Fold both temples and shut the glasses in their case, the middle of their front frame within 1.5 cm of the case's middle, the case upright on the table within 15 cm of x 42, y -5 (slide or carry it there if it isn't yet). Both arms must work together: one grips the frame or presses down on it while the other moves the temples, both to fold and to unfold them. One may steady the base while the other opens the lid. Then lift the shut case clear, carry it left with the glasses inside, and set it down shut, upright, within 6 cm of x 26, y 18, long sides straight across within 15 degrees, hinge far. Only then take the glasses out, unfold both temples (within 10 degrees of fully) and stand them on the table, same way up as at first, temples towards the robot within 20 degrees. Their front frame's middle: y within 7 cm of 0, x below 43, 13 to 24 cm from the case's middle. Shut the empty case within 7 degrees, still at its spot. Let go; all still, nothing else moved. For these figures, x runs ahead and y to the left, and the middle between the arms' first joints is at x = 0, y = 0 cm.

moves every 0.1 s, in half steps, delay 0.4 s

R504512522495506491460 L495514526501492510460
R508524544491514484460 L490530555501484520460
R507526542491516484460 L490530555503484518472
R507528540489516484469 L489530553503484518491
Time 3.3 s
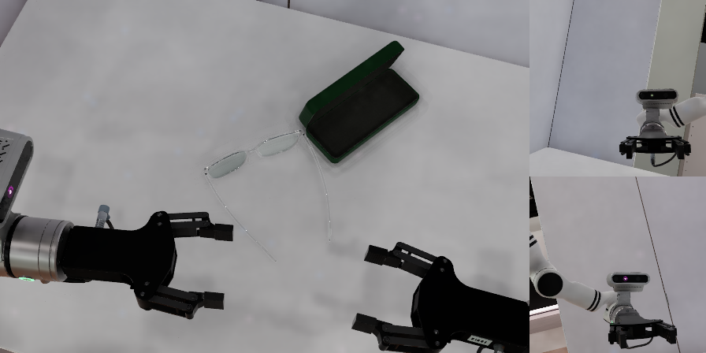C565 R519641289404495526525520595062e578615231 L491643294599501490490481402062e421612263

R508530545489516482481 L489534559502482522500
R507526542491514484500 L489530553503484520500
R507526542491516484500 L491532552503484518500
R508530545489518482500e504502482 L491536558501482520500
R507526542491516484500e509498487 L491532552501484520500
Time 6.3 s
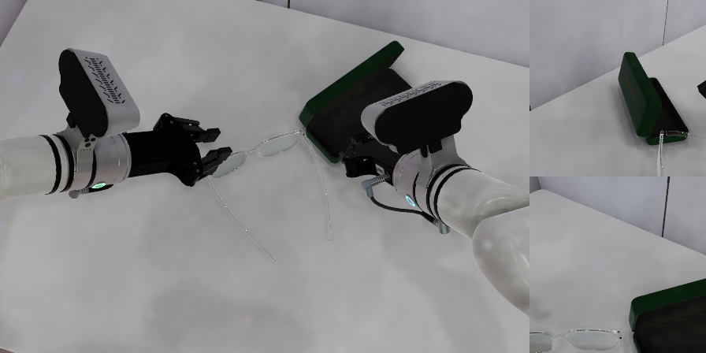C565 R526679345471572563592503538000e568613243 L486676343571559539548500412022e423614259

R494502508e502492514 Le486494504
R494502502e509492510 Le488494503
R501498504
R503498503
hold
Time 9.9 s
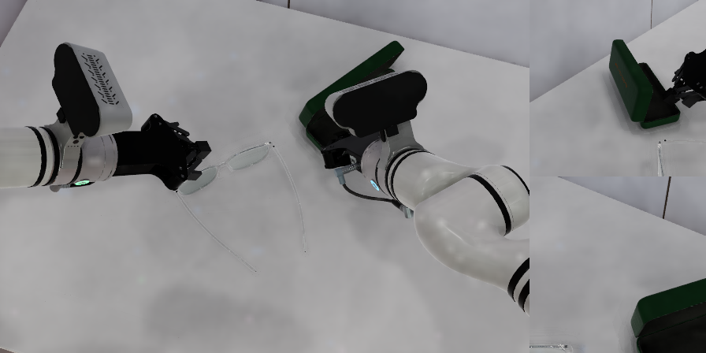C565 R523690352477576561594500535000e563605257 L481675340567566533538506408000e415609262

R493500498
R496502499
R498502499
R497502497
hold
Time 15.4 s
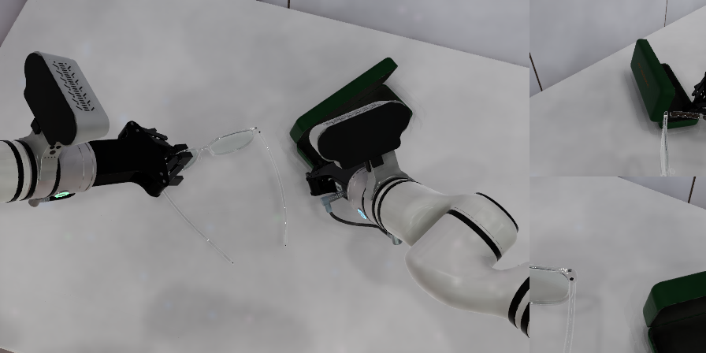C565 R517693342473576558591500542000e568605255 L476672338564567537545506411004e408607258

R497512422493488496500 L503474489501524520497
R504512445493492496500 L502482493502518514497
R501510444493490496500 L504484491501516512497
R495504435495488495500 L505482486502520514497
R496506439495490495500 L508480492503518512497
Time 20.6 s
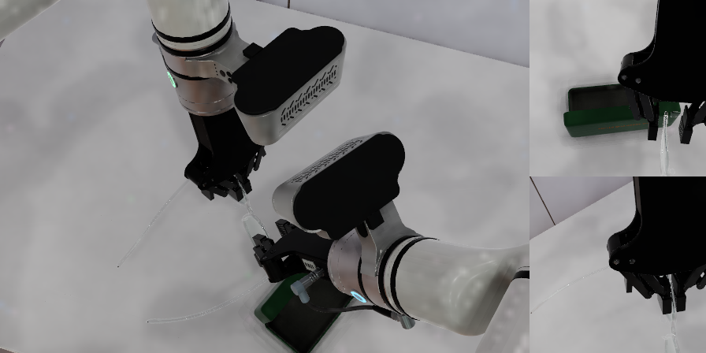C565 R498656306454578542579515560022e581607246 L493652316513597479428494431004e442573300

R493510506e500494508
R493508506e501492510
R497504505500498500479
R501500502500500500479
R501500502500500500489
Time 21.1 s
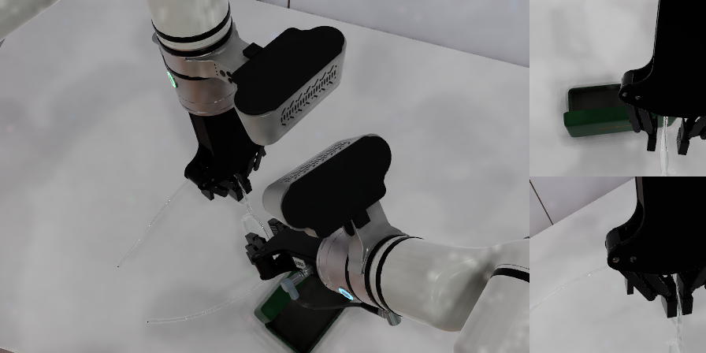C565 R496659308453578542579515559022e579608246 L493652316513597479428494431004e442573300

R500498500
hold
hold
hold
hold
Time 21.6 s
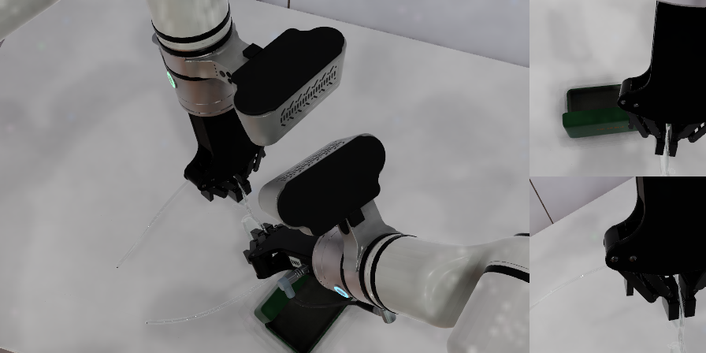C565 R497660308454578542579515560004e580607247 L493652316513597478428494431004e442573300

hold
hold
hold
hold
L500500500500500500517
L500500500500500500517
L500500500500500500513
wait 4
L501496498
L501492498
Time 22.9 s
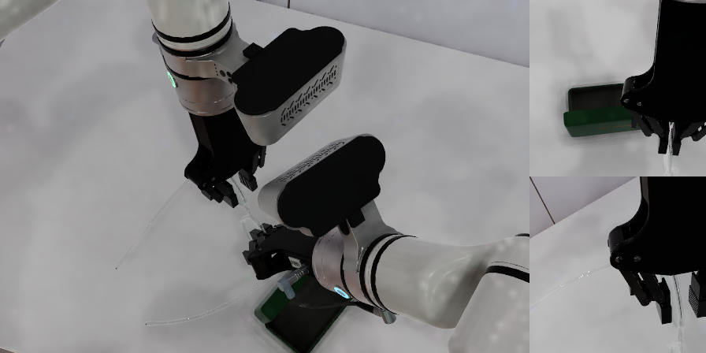C565 R496660308453578542579515560004e580607247 L493651316512597478428494431020e443572301

L510464491
L519440487
L520448490
R514502490489510507497 L519460480497490488480
R530504480481518515497 L525460464494478477480
R543508474476522517497e535500468 L528468451492476471490
R545508473473522516497e533498468 L530480444490476472500
R541504476475522515497 L531492438488476472500
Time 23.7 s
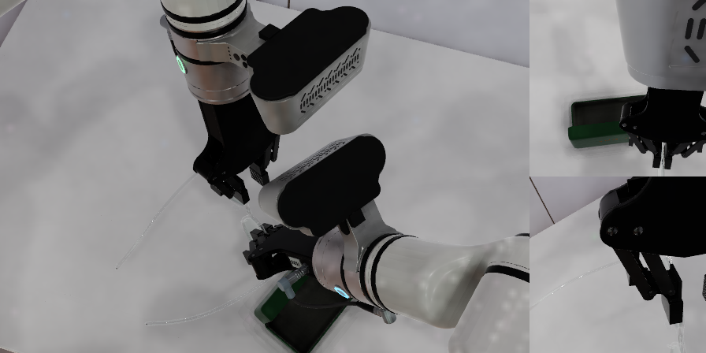C565 R498659307452578541580521556004e582607245 L498640311519596478431497427005e438572300

R540506472473522516497 L531496438488476470500
R542508470473522516497 L533502437486476471500
R542508472473524514497 L533508437486476471500
R542508472472524512497 L531514438486478471500
R540506472473522514497 L529520440484478471500
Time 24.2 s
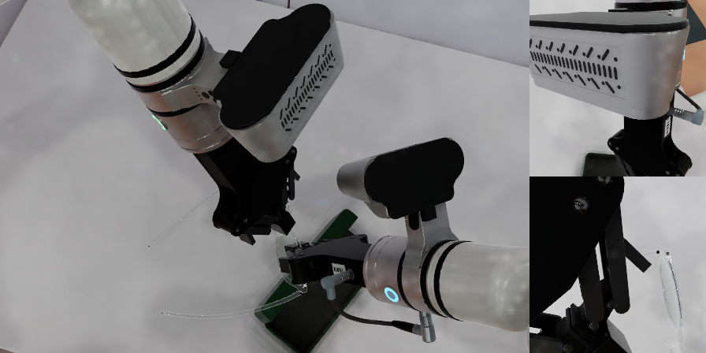C565 R507660302448578534584541535004e587607238 L505636297545586477448504415000e425582294

R542508472474522511497 L523532448482478474500
R539508475475520509497 L518538458483482476500
R524504481483512507497 L511530472487488483500e496548422
R524504481483512507497 L505514488492492494500e504524462
R525504479479514508497
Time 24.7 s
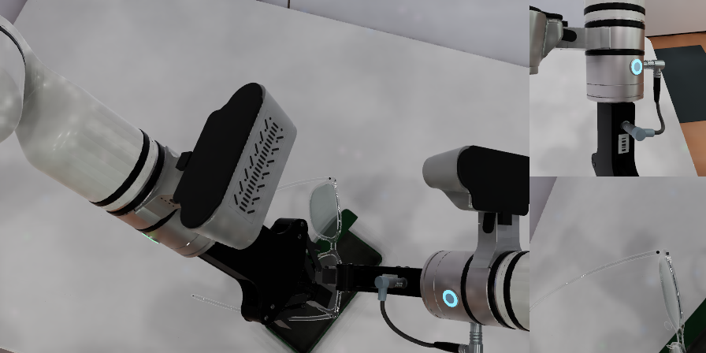C565 R517661295444579526582557503004e593607231 L514641281571566478468503405000e414600275

R528506482481514507497
R515504488491508505497e499504488
R513504488490506503497
R511502487488506503497
R511502489490506503497
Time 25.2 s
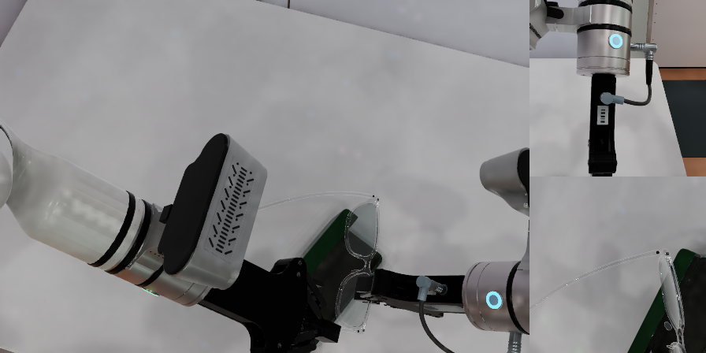C565 R523662292442579521578561486004e595606228 L515644279575562478472500404000e413607265

R512502491492506502497
R511502489490508503497
R511502489490506503497
R509504489492504502497
R506502492
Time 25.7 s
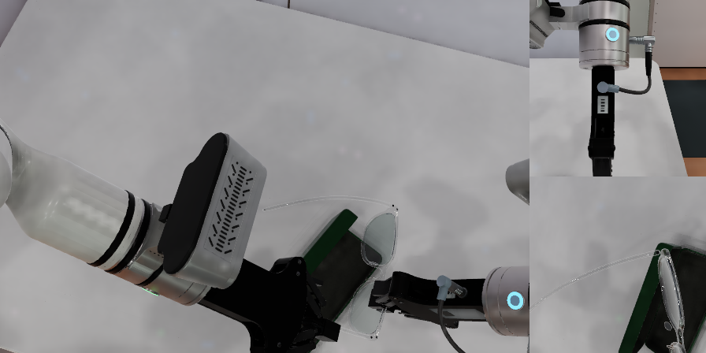C565 R526662290441579519575562478004e596606227 L515644279575562478472500404000e412607265

R503502495
R501500498
R501500496
R501500496
R501500496
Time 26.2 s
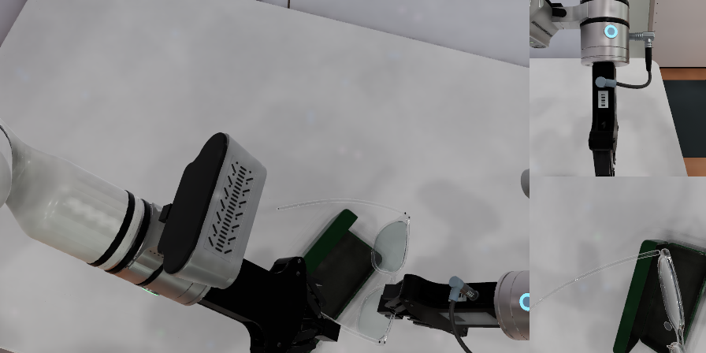C565 R528662289441579518574562472004e596605226 L515644279575562478472500404000e412607265

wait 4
L483520492501500498500
L467542486505498496500
L479536498
L500516515
L520504536
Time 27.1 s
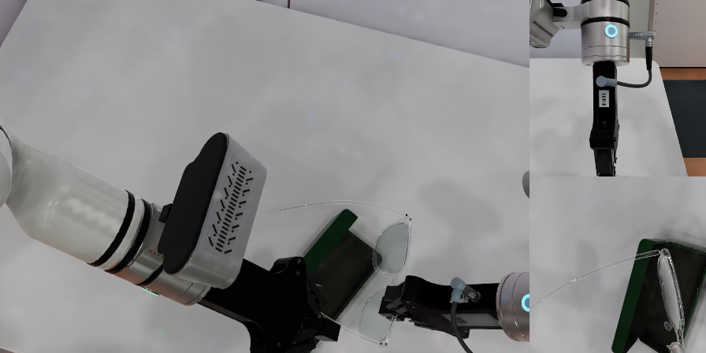C565 R528662289441579517574562472004e596605226 L514645279576561479472502404000e412607264

L528504548
L537508552
L544512548
L552518538
L558522530
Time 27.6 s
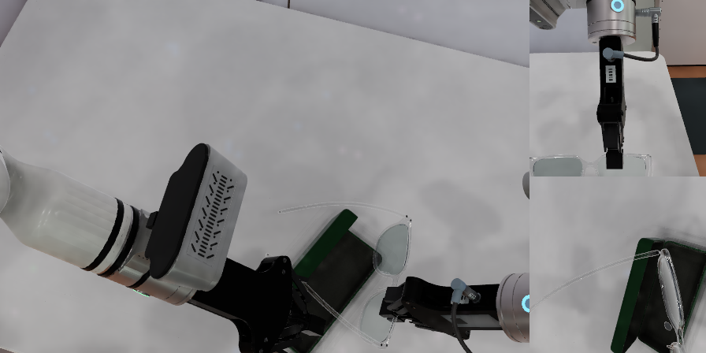C565 R528663288441579517574561472004e596605226 L513651284576561480474502404000e414608263

L552522517
L543522505
L528516497
L519512495
L509506495
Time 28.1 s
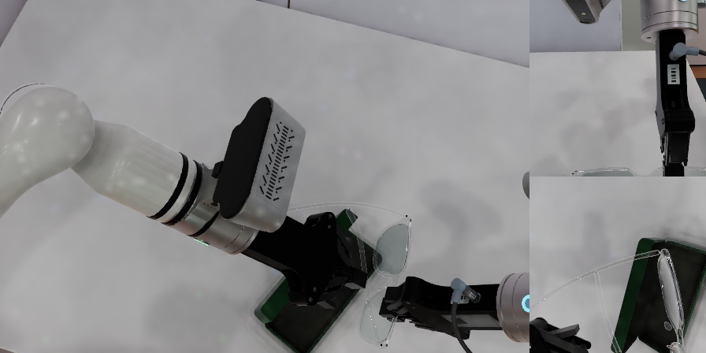C565 R528663289441579517574561472004e596605226 L526655294577561481474502403000e424608272

L503502497
L490472515
L478442533
L480442557
L485460560
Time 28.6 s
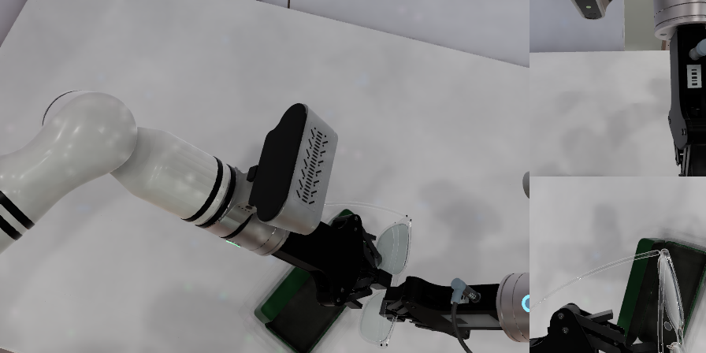C565 R528663289441579517574561472004e596605226 L530658294577561481474502404000e428607274

L486466564
L492478539
L499488544
L505494557
L507488573
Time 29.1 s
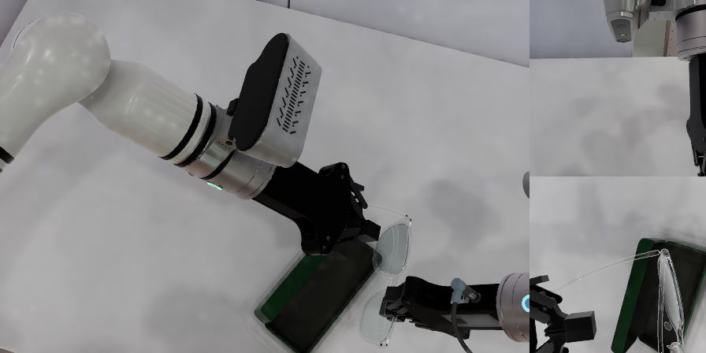C565 R528663289441579517574561472004e596605226 L525647306577561480473502404000e429601282

L495508551
L485528535
L484526502
L493508475
L495506450
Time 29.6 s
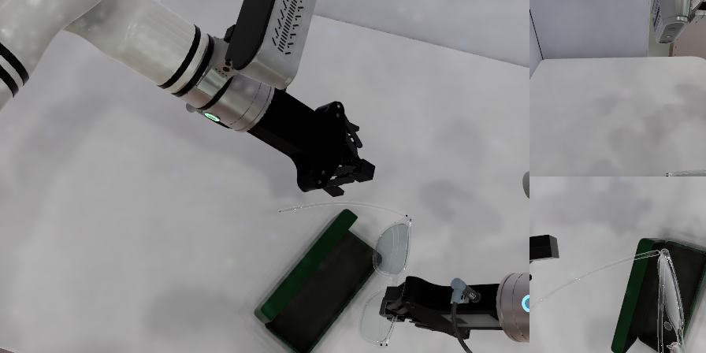C565 R528663289441579517574561472004e596605226 L525646320577561481473503404000e433594289

L491512436
L502516431
L510522437
L520526445
L526528451
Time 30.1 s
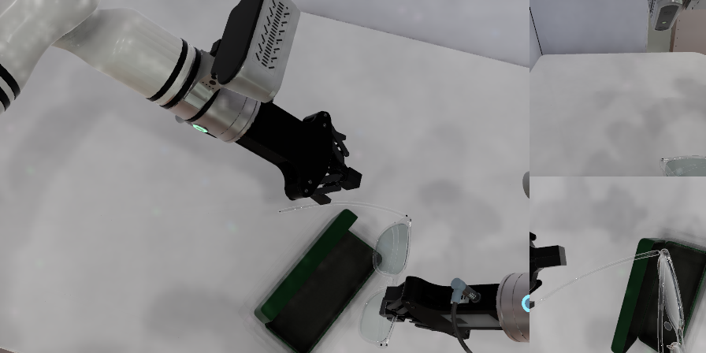C565 R528663289441579517574561472004e596605226 L522649313577561480473503404000e431598286

L529524461
L527522470
L517514485
L510508491
L509508495
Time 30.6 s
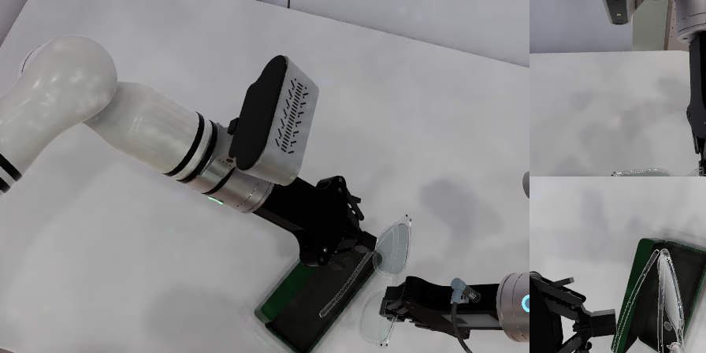C565 R528663289441579517574561472004e596605226 L527655300577561480473503404000e428605278

L507506494
L503504495
L482482501
L464462506
L472472510
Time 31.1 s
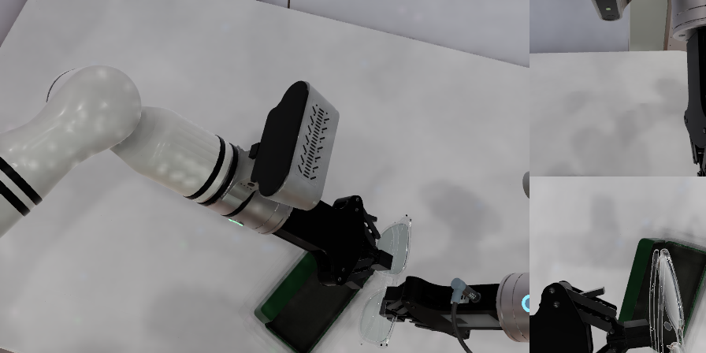C565 R528663289441579517574561472004e596605226 L530657298577561481474503404000e429606276

L490492503
L499502496
hold
hold
R489522497504514507497 L486498504496488509500
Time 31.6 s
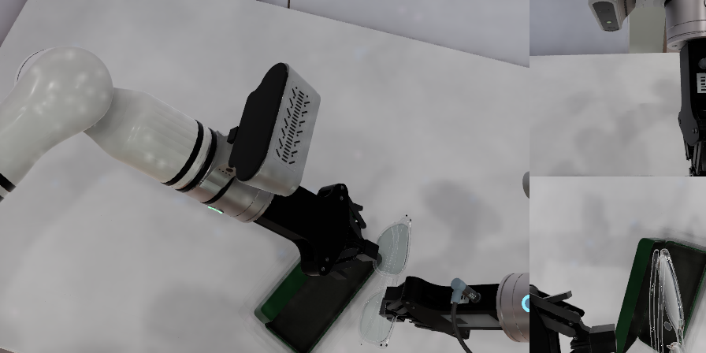C565 R528663289441579517574561472004e595607222 L526652299577561481473503404000e426605277

R478544494508526514497 L472496510493476519500
R472558487507530517497 L465504516494472522500
R470554498507530519497 L465514516494472522500
R470552504508530521497 L466520513495472520500
R471552506506532521497 L469522515497472519500
R466546511506530523497 L470524512497470519500
R465544516506530523497 L473524514497470519500
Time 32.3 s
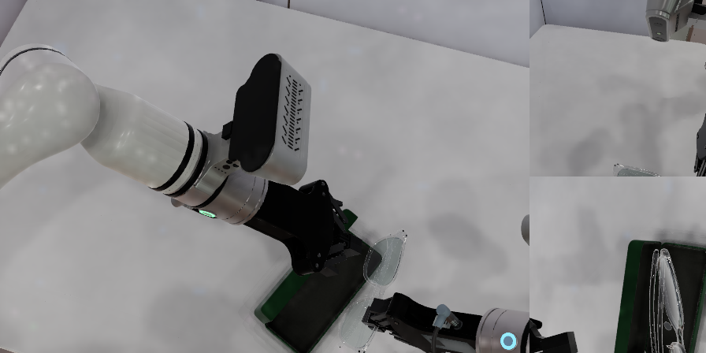C565 R522673289437569536558572463004e585613208 L520653302569572492497492400000e422605276

R478524512502518516497 L474526511496470518500
R488504503500506508497 L476526511498468515500
R497496503e519496503 L475528509498468515500
Re524494504 L477528508498468515500
R504502499 L480528510500468515500
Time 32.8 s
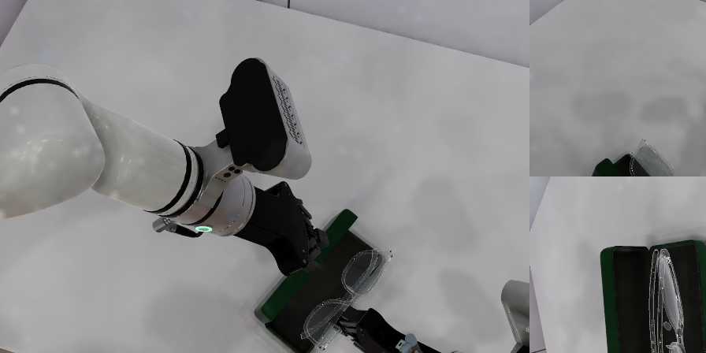C565 R516683291436557552538582457004e574617198 L512659306556582508528490404000e422606273

R504502501 L482530509499468513500
R497502497 L491518505500482506500
L492516502502484506500
Re520494505 L489520505502478508500
Re522494504 L492520500502480508500e507498504
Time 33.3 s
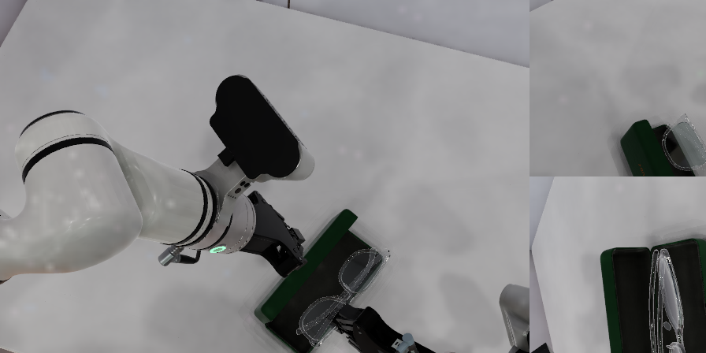C565 R516683291436556553537582457004e575617198 L507666308542588520555493417000e426610270

R504500501 L496510501501488504500e495490518
L495508505503492503500
L495512505503490503500
L498514501501490504500
L496514501501488504500e503492518
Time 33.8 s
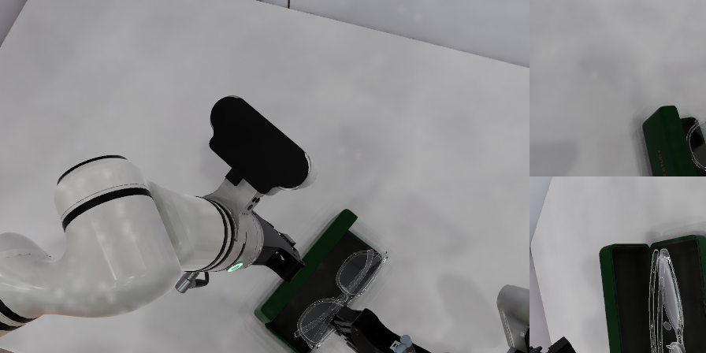C565 R516683291436556552538582457004e576616199 L505670308535590526567496426000e429611268

L496512501501488504500e501486525
Re516496504 L497508503503492503500
Re514496505 L499504502
Le500494508
Le499494511
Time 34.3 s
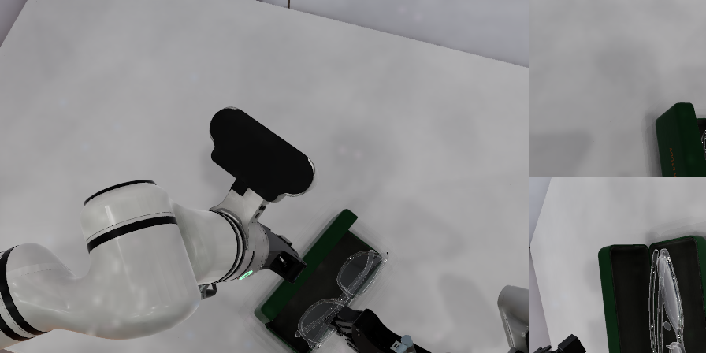C565 R516683291436557552538582457004e577616199 L504673309529591531575499434000e430611270

hold
hold
hold
hold
hold
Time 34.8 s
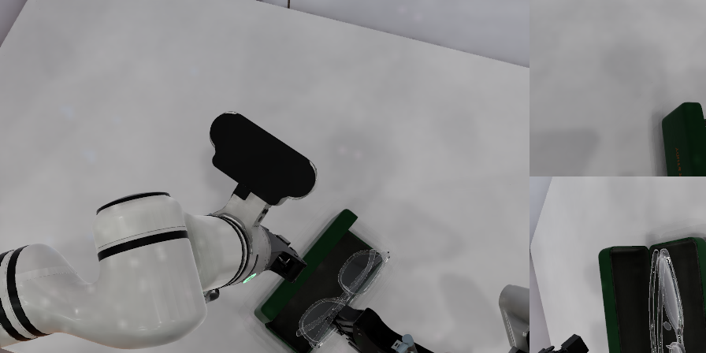C565 R516683291436557552538582457004e578616199 L504673309528590532576500435000e430609272

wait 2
R490510509
R480520518
R471524522 Le496486522
R471522522500500500497 Le495482526
R481514515
R488508509e506500515
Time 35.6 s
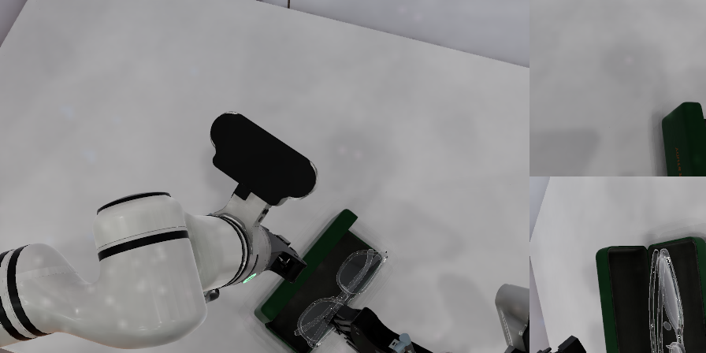C565 R515685293437557552538582457004e578616201 L504673309528590532576500435000e430609272

R495504504e511498509
Le498490515
R504502499499500498514 Le499490513
R501502498500500500507
hold
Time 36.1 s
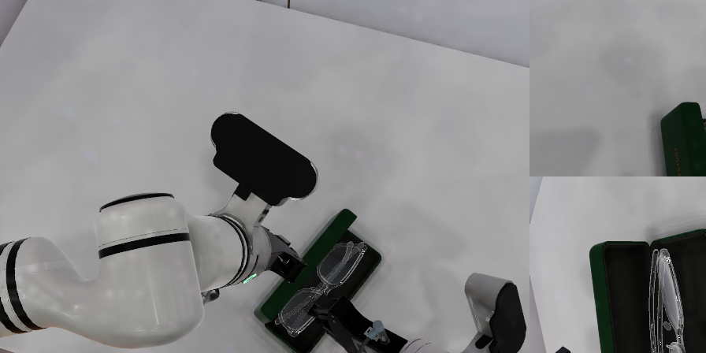C565 R510689296436557552538582457004e575618206 L504674309528590532576500435000e429607275

hold
hold
hold
hold
R507494494
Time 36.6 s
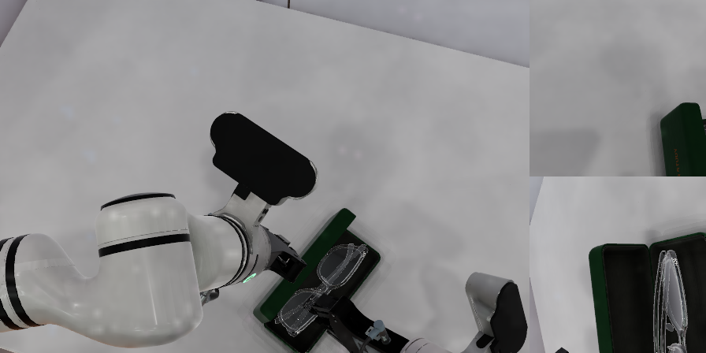C565 R511689296437557552538582457010e576618206 L504674309528590532576500435000e429607276

R515486488
R524482481 L503520497
R529480478 L509542495
R544480494491498488500 L515530486e514500505
R560480515482494480500 L521508480e519494516
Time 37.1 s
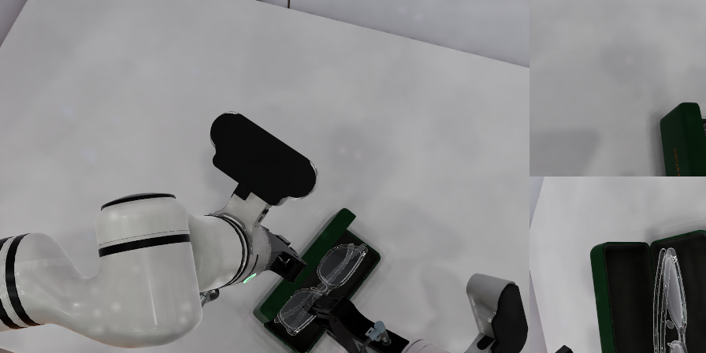C565 R512687295436556553537582457010e579616206 L504674310528590532576500435000e429606276

R554482525492490477500 L522496488
R552488531488492480500 L517500487
R551492536482492480500 L519502485
R545486544490492480500 L517502485e519490518
R538494541487490481500 L517504487e517484524
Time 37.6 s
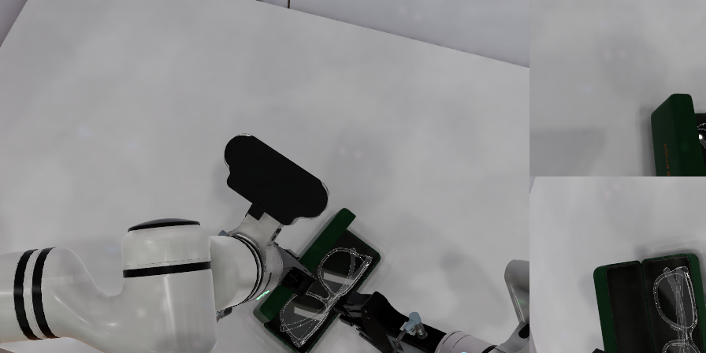C565 R523682296441568544546573449010e588612211 L508679306528590532576500435000e432606277

R543500551482492480500 L516506489
R536488555489494484500 L514506490
R519496549488492485500 L495486472493502506514
R519508553481494482500 L473470455487500512514e513478525
R507500558486492485500 L476466457487500512512e514478527
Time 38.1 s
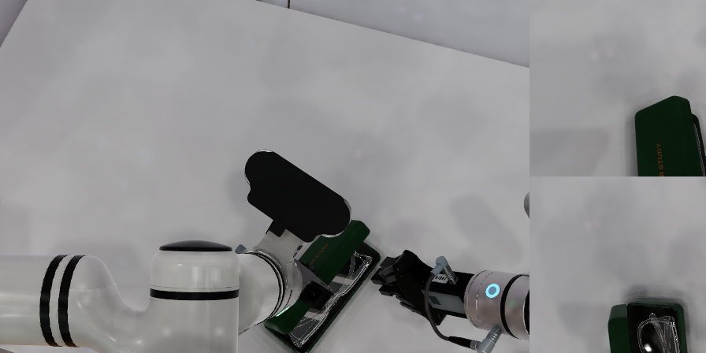C565 R534681307452582531559557443010e592605231 L512680303528591532576500435000e436605280

R477506546488492487500 L470490456489502511500
R463518533486494485500 L467508449488500509500
R455518527488490487500 L467516447487500512500
R468510519492492492500 L480510464492500508500
R479500508497496497500 L489518476493500506500
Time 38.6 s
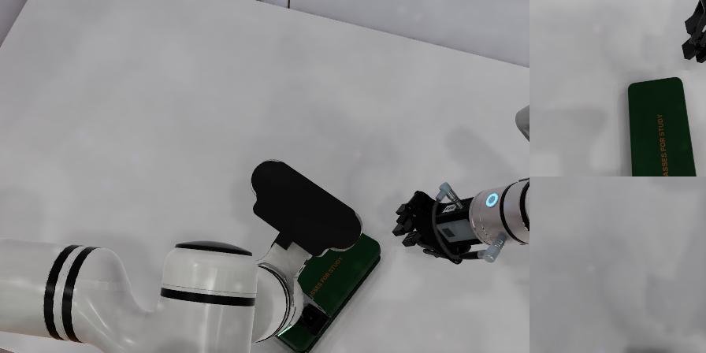C565 R537684318463592516568538438010e585598253 L506676292520595523576500435014e438603282

R490496503 L491526484493500506500e504494505
L492526486493500504500e505492509
L495520491495500504500
L494518493
L498514492497500503500
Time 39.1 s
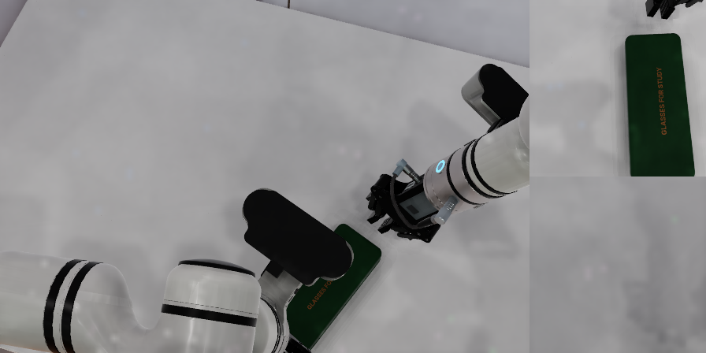C565 R532686321467594510572532439010e575594263 L502680284513598516576500435014e439604281

L498512492
L498510494497500503500
L498512494e508490512
L498510494497500503500e506488515
L498506499
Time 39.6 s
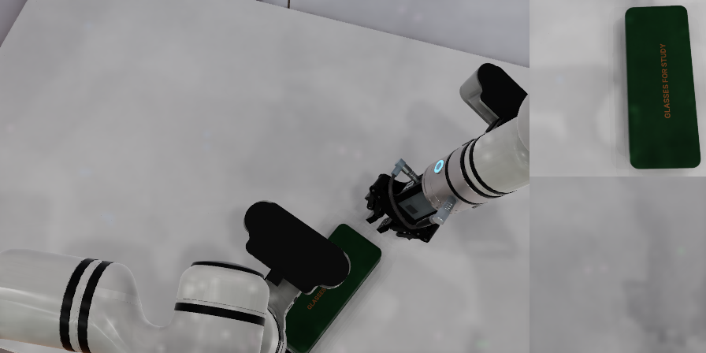C565 R532686321468594510573532439010e575594263 L500685283510599512576500435014e440603282

hold
hold
hold
hold
R498524499 L503522503
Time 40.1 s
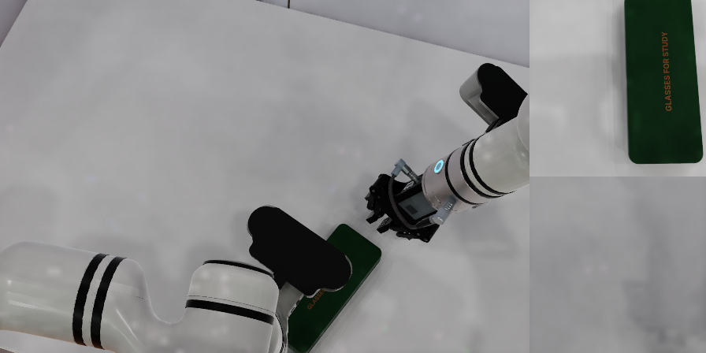C565 R532686321468594510573532439010e574594263 L500686282508599511576500435014e441602283

R493546496498498501500 L505544505499498498500
R485540490 L506540507
R477520492 L508526508
R482510488 L514510513
R487504483 L514502515e519486516
R491500488 L513498511e515484517
R494502491 L509498512
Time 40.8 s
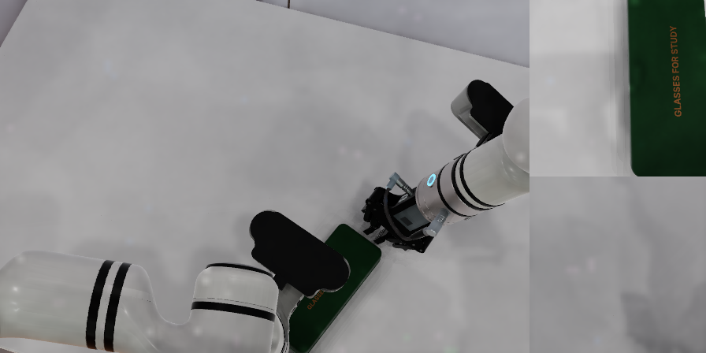C565 R531693319468594509573531440010e571596263 L501694283509599510577500436014e442603282

R494498491 L509494510
R492494492 L509490510
R492484492 L509480510
R494478491 L511472509e505480519
R491468484497512503500 L495462518503514497500e486468531
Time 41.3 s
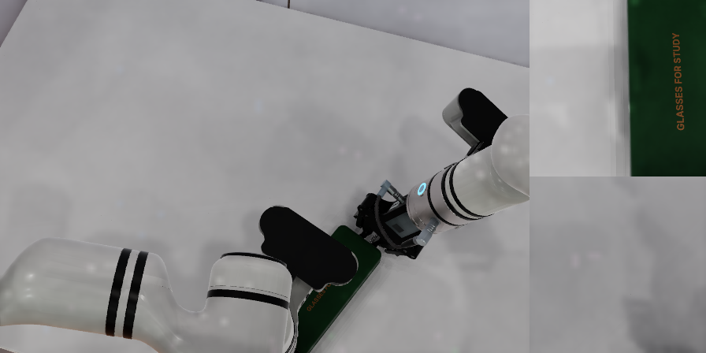C565 R530693318469594511573531440010e573597261 L502694284508599509577500436014e444601285

R487462476495526504500 L476456527503530497500
R480470472495530504500 L458464534503532497500
R472478472495530504500 L454470535503530497500
R459484472497528505500 L449478535503530497500
R453486473497528505500 L451482534503532495500
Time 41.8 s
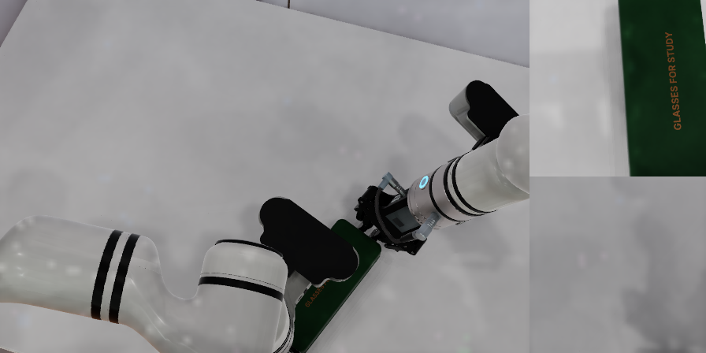C565 R528685317470594514564531430010e577598259 L497687286509599507567500426014e438595289

R448492470498528507500 L451488532501532496500
R445492472498528507500 L450490530501530496500e436472495
R443496472498528507500 L454494529501530496500e441476489
R439498475498528507500 L456496529501528496500
R439502475498528507500 L456498530501528496500
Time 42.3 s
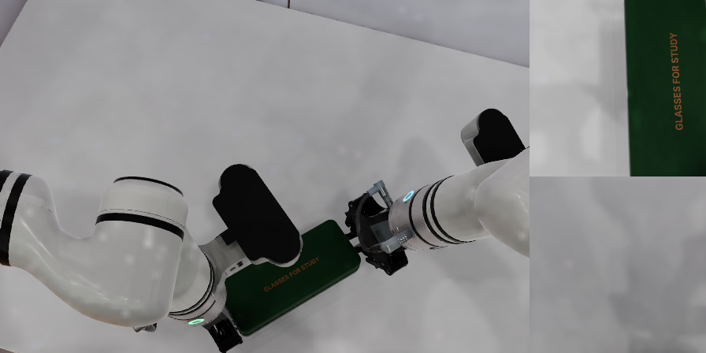C565 R521682312473594521540531414010e578602254 L482683293510599505541500409014e423585292

R435500474500528508500 L456500530501530496500
R432504473500528508500e465516495 L460504528501530496500
R432506473500528508500e463510500 L462508527499530496500
R433506481502526508500 L466514526499530496500
R432512479502526508500 L470518527499528496500
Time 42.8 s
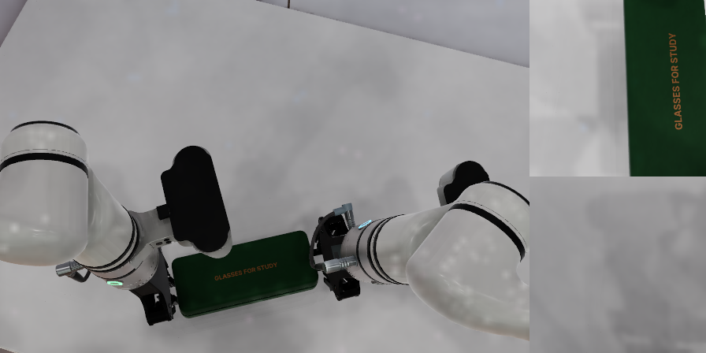C565 R511682307477594527515531406010e571607251 L469683299512599502515500401014e412579291

R439526475500528508500 L481528522499528496500
R448532475500528508500e462506496 L493536521499528496500e509528494
R463526485502516506500e482494511 L506532507499516496500e509530494
R475514501 L514522496
R480508503504498505500 L517512495
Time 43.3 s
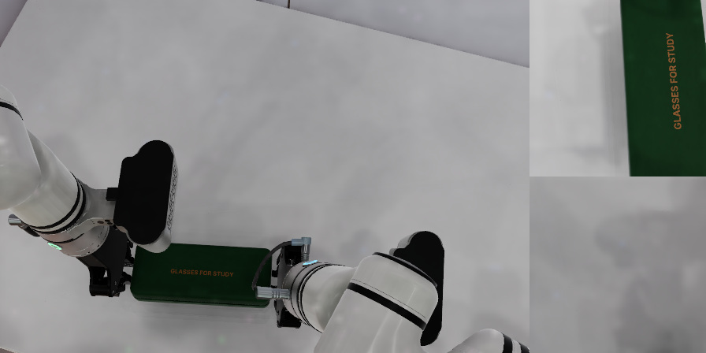C565 R500688301483593533487531406010e562611249 L457688307512599499485500401014e408576289

R480502501502498506500 L515510496
R487500499500498506500 L508506498
R495500497502498506505 L499504498
R511498495501498504505 L486500502
R525494493e536498496 L473498507
